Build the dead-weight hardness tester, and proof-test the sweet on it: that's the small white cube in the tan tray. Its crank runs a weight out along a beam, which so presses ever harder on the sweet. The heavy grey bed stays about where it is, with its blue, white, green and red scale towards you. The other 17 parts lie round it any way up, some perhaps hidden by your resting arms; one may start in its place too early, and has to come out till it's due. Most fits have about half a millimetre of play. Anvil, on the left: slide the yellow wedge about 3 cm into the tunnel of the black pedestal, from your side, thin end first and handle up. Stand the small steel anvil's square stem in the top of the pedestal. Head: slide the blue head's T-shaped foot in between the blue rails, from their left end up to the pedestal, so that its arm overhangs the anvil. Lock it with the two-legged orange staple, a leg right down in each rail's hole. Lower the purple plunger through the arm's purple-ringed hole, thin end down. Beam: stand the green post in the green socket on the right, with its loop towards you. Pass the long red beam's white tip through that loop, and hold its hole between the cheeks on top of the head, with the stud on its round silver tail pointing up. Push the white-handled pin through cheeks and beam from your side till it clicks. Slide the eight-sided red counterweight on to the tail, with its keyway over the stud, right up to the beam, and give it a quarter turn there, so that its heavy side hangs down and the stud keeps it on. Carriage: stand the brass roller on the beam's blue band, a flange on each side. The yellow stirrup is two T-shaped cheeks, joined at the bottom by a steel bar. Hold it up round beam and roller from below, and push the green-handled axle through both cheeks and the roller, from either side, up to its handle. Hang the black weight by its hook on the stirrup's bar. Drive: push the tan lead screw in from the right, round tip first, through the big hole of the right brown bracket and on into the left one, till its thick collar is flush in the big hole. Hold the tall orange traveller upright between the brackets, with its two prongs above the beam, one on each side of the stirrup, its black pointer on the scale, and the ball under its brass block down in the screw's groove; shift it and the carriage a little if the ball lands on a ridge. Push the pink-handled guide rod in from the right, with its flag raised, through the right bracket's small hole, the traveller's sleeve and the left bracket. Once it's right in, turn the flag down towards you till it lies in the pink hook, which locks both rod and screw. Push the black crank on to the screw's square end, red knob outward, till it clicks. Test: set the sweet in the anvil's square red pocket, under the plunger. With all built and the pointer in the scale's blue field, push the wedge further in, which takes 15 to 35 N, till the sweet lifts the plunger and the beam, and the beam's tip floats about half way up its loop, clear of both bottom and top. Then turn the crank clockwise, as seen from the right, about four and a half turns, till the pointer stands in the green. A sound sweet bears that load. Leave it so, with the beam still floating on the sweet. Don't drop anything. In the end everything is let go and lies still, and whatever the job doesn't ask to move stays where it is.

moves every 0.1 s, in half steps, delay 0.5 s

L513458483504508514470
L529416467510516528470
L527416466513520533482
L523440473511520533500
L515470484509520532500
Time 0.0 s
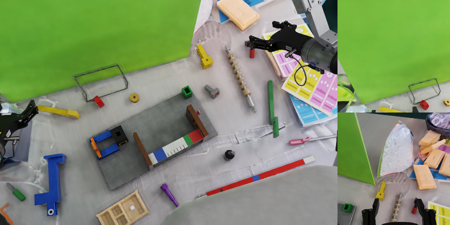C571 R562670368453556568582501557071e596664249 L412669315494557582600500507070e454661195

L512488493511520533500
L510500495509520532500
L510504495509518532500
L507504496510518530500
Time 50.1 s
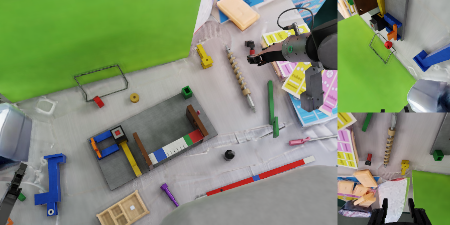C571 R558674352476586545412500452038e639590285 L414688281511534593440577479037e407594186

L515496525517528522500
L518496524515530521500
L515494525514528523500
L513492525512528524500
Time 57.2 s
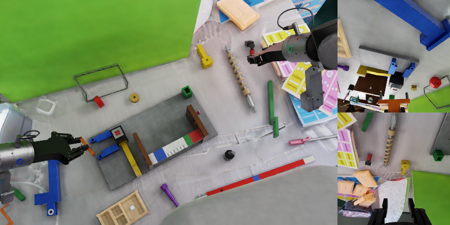C571 R558674352476586545412500452038e639590285 L446695297561573532434523572023e403601213

L497494489476472491490
L497494489478472491490
L498494487478472491490
L496496486478472491490
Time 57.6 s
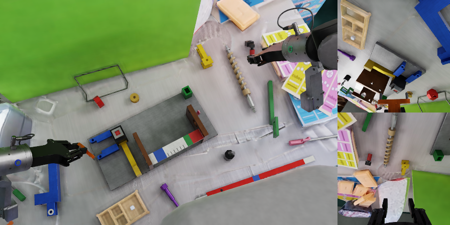C571 R558674352476586545412500452038e639590285 L446694294558575532423538551023e403599209

L498496485476472491490
L498496485476472491490
L498496485478474491490
L498498485476472491490
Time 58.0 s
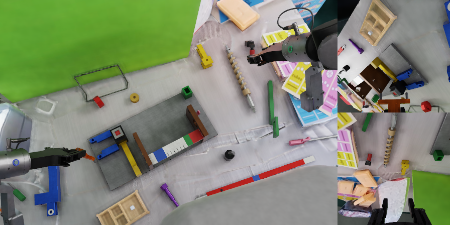C571 R558674352476586545412500452038e639590285 L445693291557576530418551526023e403599207

L498498485476472491490
L498498485476472491490
L496500484476472491490
L497502482478474491490
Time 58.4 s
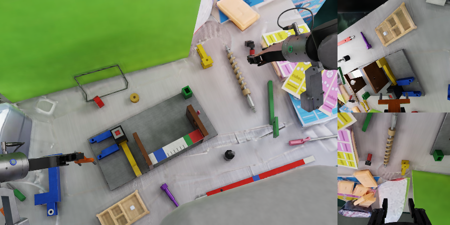C571 R558674352476586545412500452038e639590285 L445692288556578528419559499023e403598204

L497504482476472491490
L497504482476472491490
L496502484476472491490
L496502484476472491490
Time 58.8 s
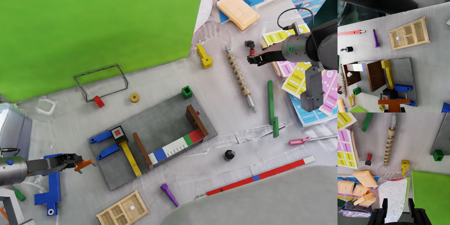C571 R558674352476586545412500452038e639590285 L444692285556579526427562470023e403598202

L496504486478472491490
L496504486478472491490
L496504484476472491490
L496504484475472493490
